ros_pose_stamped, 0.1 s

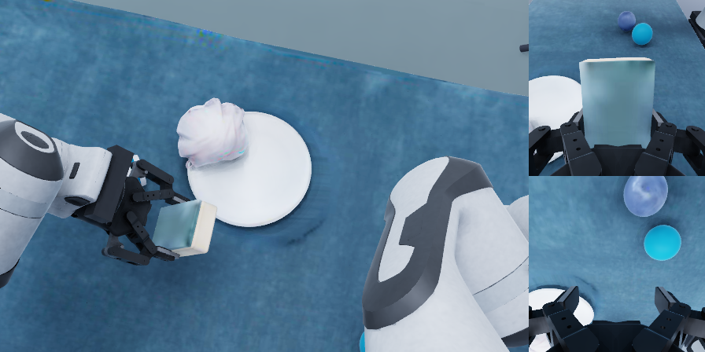R 364 -166 154, 0 38 -92, -100 -2 0, 84. L 374 145 133, -3 -75 -66, -100 4 0, 63. Camera 141 -24 1003, 36 7 -93, 18 -98 0
right_pose: {position: {x: 0.3642, y: -0.1659, z: 0.1540}, orientation: {x: -0.701, y: 0.686, z: 0.138, w: 0.138}}
right_gripper: {position: 0.0844}
left_pose: {position: {x: 0.3742, y: 0.1455, z: 0.1333}, orientation: {x: 0.629, y: -0.658, z: 0.288, w: 0.298}}
left_gripper: {position: 0.0631}

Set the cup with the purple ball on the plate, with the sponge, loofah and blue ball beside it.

right_pose: {position: {x: 0.3451, y: -0.2099, z: 0.1221}, orientation: {x: -0.705, y: 0.703, z: 0.066, w: 0.065}}
right_gripper: {position: 0.0849}
left_pose: {position: {x: 0.3581, y: 0.1707, z: 0.1221}, orientation: {x: 0.671, y: -0.670, z: 0.225, w: 0.225}}
left_gripper: {position: 0.0233}
